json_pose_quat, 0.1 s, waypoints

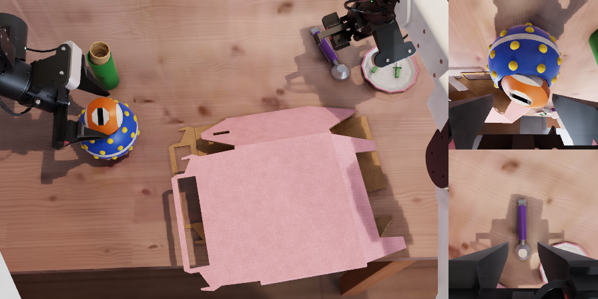R 544 -209 96, 32 12 -94, 37 -93 0, 39. L 394 211 108, -1 -66 -75, 100 3 -4, 77. Camera -2 29 885, 39 -2 -92, -4 -100 0
{"right": {"position": [0.544, -0.209, 0.096], "rotation": [0.031, -0.967, -0.186, -0.170], "gripper": 0.039}, "left": {"position": [0.394, 0.211, 0.108], "rotation": [0.241, 0.648, 0.676, -0.258], "gripper": 0.077}}

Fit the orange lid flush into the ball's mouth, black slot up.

{"right": {"position": [0.545, -0.210, 0.097], "rotation": [0.032, -0.967, -0.185, -0.172], "gripper": 0.040}, "left": {"position": [0.393, 0.213, 0.106], "rotation": [0.231, 0.648, 0.679, -0.255], "gripper": 0.078}}
